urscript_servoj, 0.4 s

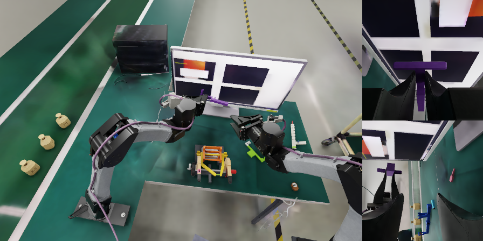R joints 42 110 60 41 13 82, 417 -51 180, 86 47 -17, -6 -24 -97, 46. L joints -40 115 72 37 -32 -89, 489 89 223, 99 -13 -9, 8 -8 99, 12. Camera -141 80 869, 60 11 -79, 18 -98 0
servoj([0.7297, 1.9279, 1.0392, 0.7192, 0.2224, 1.4283]) # right
rq_move(121) # right
servoj([-0.6932, 2.0079, 1.2536, 0.6503, -0.5612, -1.5564]) # left
rq_move(221) # left

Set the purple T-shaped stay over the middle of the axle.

rq_move(124) # right
servoj([-0.7333, 2.1516, 1.1392, 0.9352, -0.5736, -1.7330]) # left
rq_move(255) # left
